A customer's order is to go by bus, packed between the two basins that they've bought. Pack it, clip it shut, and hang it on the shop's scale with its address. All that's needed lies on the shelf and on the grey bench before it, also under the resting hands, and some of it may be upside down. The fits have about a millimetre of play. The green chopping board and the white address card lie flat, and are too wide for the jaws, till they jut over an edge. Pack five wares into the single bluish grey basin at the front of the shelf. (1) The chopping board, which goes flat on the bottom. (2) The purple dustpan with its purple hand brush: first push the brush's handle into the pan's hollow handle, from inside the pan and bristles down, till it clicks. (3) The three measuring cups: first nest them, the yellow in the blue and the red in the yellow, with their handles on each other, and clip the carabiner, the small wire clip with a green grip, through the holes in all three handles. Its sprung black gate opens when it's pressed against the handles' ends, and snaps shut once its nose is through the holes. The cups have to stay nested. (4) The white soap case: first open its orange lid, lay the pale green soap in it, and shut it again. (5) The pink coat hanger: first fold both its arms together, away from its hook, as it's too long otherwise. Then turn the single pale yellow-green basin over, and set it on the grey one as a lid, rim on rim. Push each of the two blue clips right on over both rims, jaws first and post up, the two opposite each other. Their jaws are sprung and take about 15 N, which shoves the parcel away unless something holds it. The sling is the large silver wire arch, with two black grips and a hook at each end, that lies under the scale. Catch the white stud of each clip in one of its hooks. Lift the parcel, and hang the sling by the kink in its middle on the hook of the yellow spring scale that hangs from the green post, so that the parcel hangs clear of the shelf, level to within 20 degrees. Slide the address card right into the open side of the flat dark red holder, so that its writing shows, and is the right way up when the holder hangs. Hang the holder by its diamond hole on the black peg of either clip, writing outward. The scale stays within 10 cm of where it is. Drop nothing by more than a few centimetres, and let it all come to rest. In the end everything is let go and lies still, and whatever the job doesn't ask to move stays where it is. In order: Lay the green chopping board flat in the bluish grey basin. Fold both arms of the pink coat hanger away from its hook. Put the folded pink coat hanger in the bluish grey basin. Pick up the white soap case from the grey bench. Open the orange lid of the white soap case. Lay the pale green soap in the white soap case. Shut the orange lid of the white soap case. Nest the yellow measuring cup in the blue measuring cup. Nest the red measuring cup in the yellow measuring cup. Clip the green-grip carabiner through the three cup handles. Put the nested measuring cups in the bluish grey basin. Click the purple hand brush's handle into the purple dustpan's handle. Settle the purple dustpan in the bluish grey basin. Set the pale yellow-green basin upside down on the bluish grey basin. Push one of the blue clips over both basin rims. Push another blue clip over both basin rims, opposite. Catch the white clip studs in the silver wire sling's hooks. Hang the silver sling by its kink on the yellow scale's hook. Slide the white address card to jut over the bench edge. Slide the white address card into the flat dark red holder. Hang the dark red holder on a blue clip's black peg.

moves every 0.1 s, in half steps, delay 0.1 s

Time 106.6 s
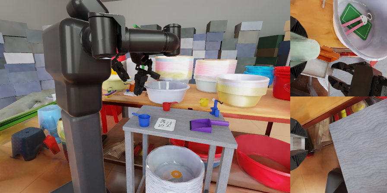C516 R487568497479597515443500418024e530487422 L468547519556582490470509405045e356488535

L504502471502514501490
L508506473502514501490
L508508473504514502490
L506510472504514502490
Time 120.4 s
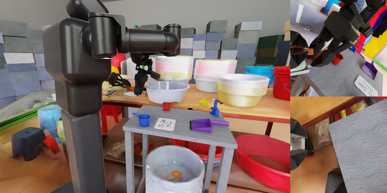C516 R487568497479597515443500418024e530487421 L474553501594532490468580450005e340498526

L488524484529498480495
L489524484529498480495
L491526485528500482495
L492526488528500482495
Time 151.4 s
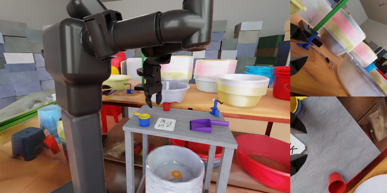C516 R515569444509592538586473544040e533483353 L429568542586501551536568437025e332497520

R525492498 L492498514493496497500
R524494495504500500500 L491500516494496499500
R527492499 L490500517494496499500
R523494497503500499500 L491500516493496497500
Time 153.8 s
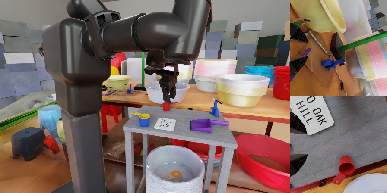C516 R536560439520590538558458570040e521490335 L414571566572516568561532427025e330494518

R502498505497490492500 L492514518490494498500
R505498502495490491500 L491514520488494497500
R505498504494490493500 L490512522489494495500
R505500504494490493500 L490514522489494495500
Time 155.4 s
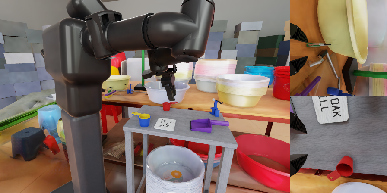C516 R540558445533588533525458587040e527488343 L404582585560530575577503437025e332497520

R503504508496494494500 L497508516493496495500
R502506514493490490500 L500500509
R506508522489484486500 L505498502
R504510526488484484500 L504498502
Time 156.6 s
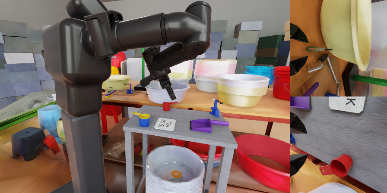C516 R543561458550582528494471595040e537484365 L404582587559531575579500438025e333498520

R500512524490490487500
R500510515495494491500
R500510515495494491500
R499512522491492490500
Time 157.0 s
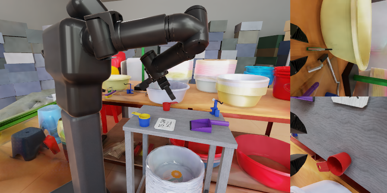C516 R544563463555579528487476596040e539484374 L404582587559531575579500438025e333498520

R498514525492492488500
R498514523492492488500
R498514519491494490500
R499512522494494489500
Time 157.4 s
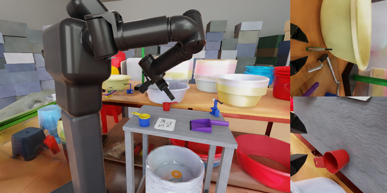C516 R543565468560575527480482596040e540484384 L404582587559530575579500438025e333498520

R497514523494492489500
R496514520494494489500
R498512519494494489500
R497512516495494491500
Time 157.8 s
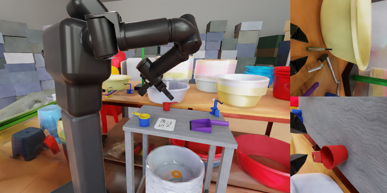C516 R543567473565571527474488596040e539484392 L404582587559530575579500438025e333498520

R499510513495496491500
R499508508496496494500
R499508508496496494500
R498508510496496494500
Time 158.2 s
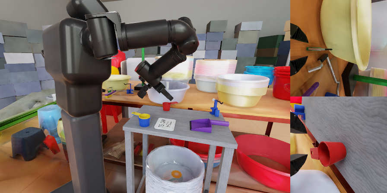C516 R543568475568568527470491595040e538485398 L404582587559530575579500438025e333498520

R498508510498498495500
R499506508498498495500
R499506508497498497500
R499506506497498497500
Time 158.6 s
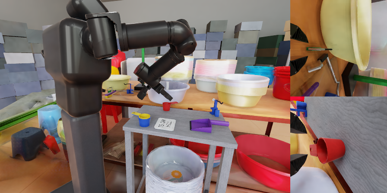C516 R542569478570566528468494595040e538485402 L404582587559530575579500438025e333498520

R498506504497498497500
R498506505497498497500e495492522
R498506505497498497500e494492524
R501502507498496495500
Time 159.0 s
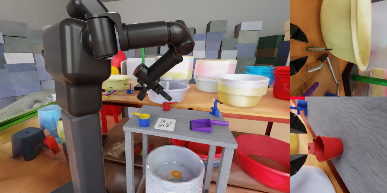C516 R541570479571565528467496594040e537485405 L404582587559530575579500438025e333498520

R502502505
R501502507498498495500
R499502506
R498506504497498497500
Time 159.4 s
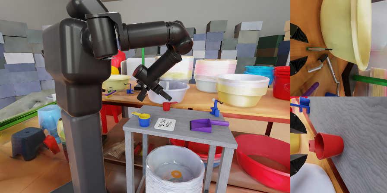C516 R541570481573563528465498594040e536485408 L404582587559530575579500438025e333498520

R500506504
R499506506497498497500
R498504504e492492518
Re494490513
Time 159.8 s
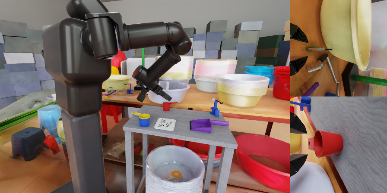C516 R541572482573562528465500594040e535485410 L404582587559530575579500438025e333498520

hold
hold
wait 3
R510508502 L507504510
R517514505 L514508517
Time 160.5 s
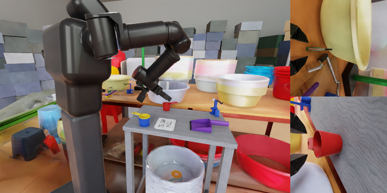C516 R542572482573562529464500593040e535484411 L404583588559530575579499438025e333499520

R524520506 L519508521
R524520506 L516508522
R516514503 L511504516
R515514505 L511506516
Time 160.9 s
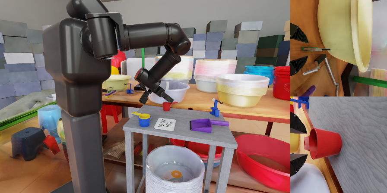C516 R546575483574562528464500593040e535486411 L408584592559530575579499438025e335501522

R519516506 L513510519
R514510504 L512506512
R514510504 L510504511
R515514505 L511508516
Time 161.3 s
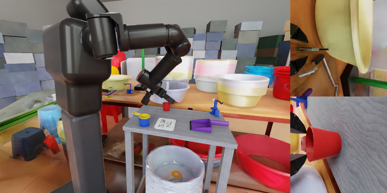C516 R549577485573562528464500593040e535487411 L410585595559530575579499438025e337503523

R515514505 L511506514
R508508501500500500461 L504502506499500502474
R502502501500500500460 L499502502499500502474
R500502500500500500471 L499500502500498500483
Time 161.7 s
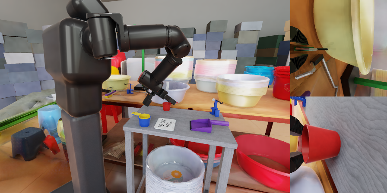C516 R550579485574562528464500593031e535488411 L412586596559531575578500438008e338503523

R500502500500500500471 L498500499500498500492
R501502498500500500471 L498500499500500500492
L501500498500500500492
R493492497 L498490499
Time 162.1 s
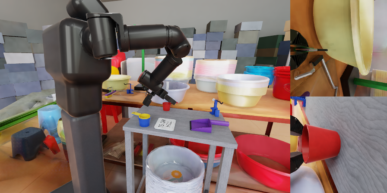C516 R550579485574562528464500593031e535488411 L411586597559531575579500439009e337503523

R484484493 L498478499
R482480492 L497468501
R487486494 L500476500
R487484494 L500478500
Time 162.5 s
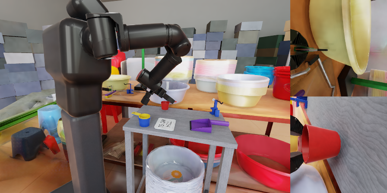C516 R547576484573562528464500593031e535486411 L411581596559530575579500439009e335500522

R484480493 L498474499
R481478494 L497468501
R487484494 L500478500
R496492498 L500490500
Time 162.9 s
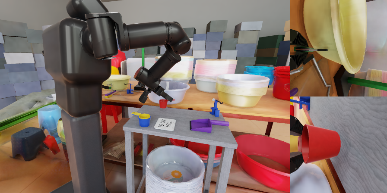C516 R544572483573562528464500593031e535485411 L411576597559530575579500439009e333497521

hold
hold
hold
R492496492500484500490
R482494486502468501490
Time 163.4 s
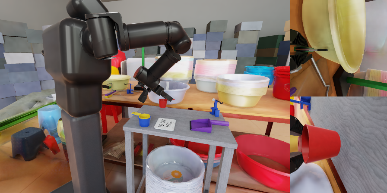C516 R543572483572561533459499591031e536483408 L411576596559531575579500439009e333496520

R477496477500462500490
R476494476500462500490
R476492476500464500490
R473492477500464500490
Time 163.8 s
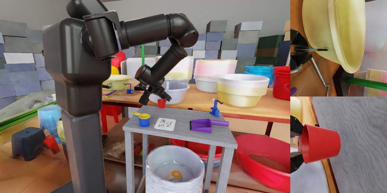C516 R538570479560561552435499576031e538478396 L411576596558531575579500439009e333496520

R471494476502464501490
R472494474502464501490
R472494474500464500490
R471492476500464500490
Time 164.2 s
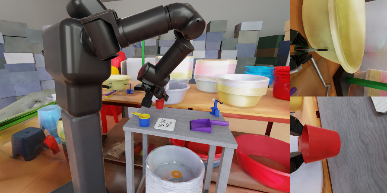C516 R531569475542561568416497554031e538473383 L411576596558531575579500439009e333496520

R471492476501464498490e492498414
R469494476503464499490e490510404
R468492479503464499490
R468492479503464499490
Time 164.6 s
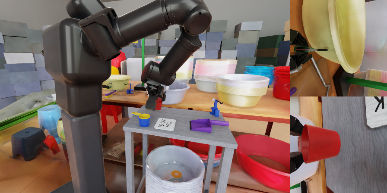C516 R523568470521559578404497528031e536472367 L411576596558531575579500439009e333496520

R467490477503464499490e479508423
R468492473501464498490e477518418
R469486476503464499490
R467486475501464498490
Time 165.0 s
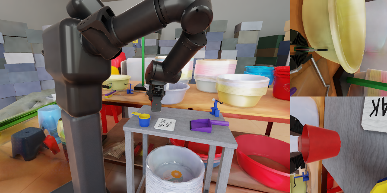C516 R514566465498559581400498499031e531476352 L411576596558531575579500439009e333496520

R468486479498464499490
R485482495500482500490e458594436
R504486506e479550473
R499492506
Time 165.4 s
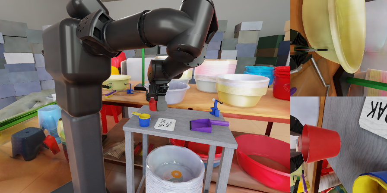C516 R510565462486560579401497484031e524489338 L411576596558531575579500439009e333496520

hold
hold
hold
R488498493498482499490
R488498493498482499490
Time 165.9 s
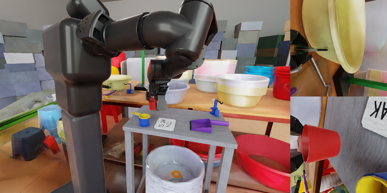C516 R508564461481560578403497478031e524490337 L411576596558531575579500439009e333496520

R505500498
hold
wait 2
R498498499e500500500
R484492502503492503490e497506497
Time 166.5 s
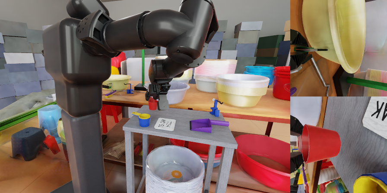C516 R509564461480561577403498476031e524490337 L411576596558531575579500439009e333496520

R464484502507482505490e494516493
R457480499509474504490e490524489
R449478493512468503490e485528485
R447478481510466502490e481528483
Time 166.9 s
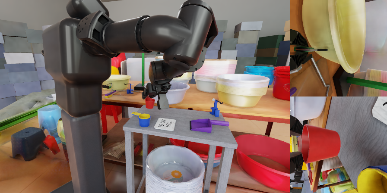C516 R499560460463555575409497458031e521494335 L411576596558531575579500439009e333496520

R449484467508464501490e477528479
R456488456505464498490e471528476
R465496445502466496490e469526476
R475502439499468493490e467522475
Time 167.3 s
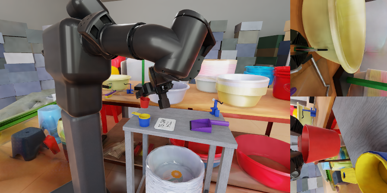C516 R490558451444553564425500434031e516500331 L411576596558531575579500439009e333496520

R485510434495470491490e467518475
R491512437492474492490e470512478
R498512445492482492490e474508480
R502510455493488495490e479504484
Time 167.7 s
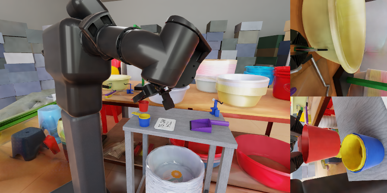C516 R488561437437560549439501421031e511503326 L411576596558531575579500439009e333496520

R500506471495492498490e489500491
R500502489e497500497
hold
hold
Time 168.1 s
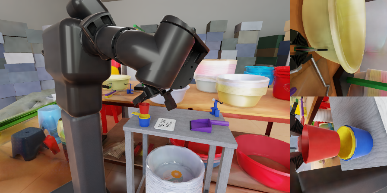C516 R488562434436562546442499419031e509503325 L411576596558531575579500439009e333496520

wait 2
R500520500
R499542502503500499490
R498532499
R497528497
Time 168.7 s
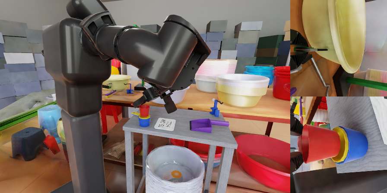C516 R488566434436562546442501419031e510502326 L411576596558531575579500439009e333496520

R500532500
R501532498
R501524498
R501520498
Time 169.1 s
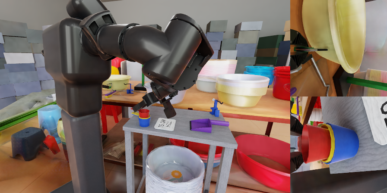C516 R487572434436561546442501419031e513501328 L411576596558531575579500439009e333496520

R502516501
R502514501
R500510500
R500510500
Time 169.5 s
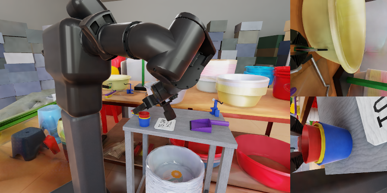C516 R487575434436562546442501419031e515499330 L411576596558531575579500439009e333496520

R502510501e518480514
R503512499e521478516
R501510498
R501504498497500501516
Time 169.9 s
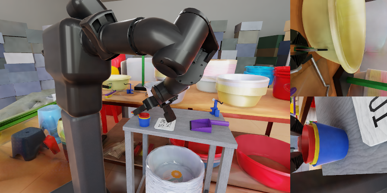C516 R488577434436562546442501419031e518497331 L411576596558531575579500439009e333496520

R500500500500500500516
R500500500500500500514
R500500500500500500506
hold
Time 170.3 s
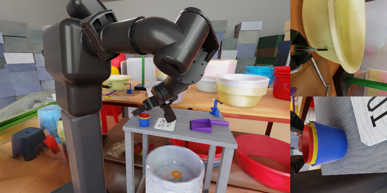C516 R488577434436562546442501419045e517497331 L411576596558531575579500439009e333496520

hold
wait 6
R510470491
R523438482
R531446490503486497500
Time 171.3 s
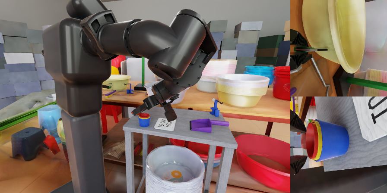C516 R490571431435562545442499418045e516498330 L411576596558531575579500439009e333496520

R528470491503470493500
R528492491500466491513
R524502491499466493513
R524510491496464494522
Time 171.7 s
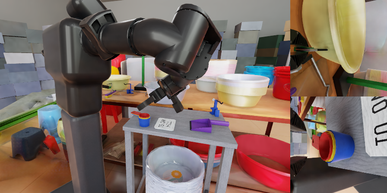C516 R494567429429564529464503407055e521493336 L411576596558531575579500439009e333496520

R523512493496462494516
R525514493498464495522
R525516493498464495516
R526516496498464495513
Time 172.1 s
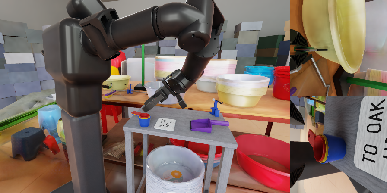C516 R498569428426567508492503400079e533482354 L411576596558531575579500439009e333496520

R525516498498464495506
R524516500498466495500
R520514500498472495500
R517512501499478497500
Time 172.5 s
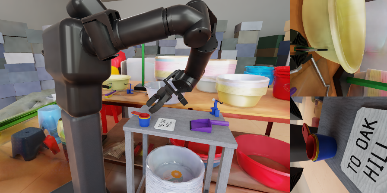C516 R502571428429570489516501401085e538480369 L411576596558531575579500439009e333496520

R511508500499488497500
R509508500499490497500
R510506498501486498500
R513508501501484498500
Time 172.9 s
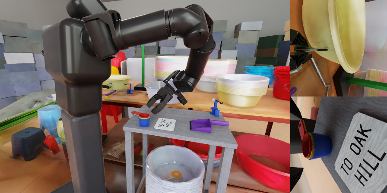C516 R504573428431570482527501404085e539480376 L411576596558531575579500439009e333496520

R513508499499484497500
R511508500499486497500
R506504501498494499500
R504502500
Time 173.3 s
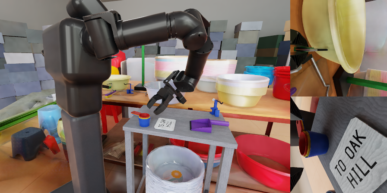C516 R506574428434571475535500406085e539481381 L411576596558531575579500439009e333496520

hold
hold
hold
R484518493
R466536487
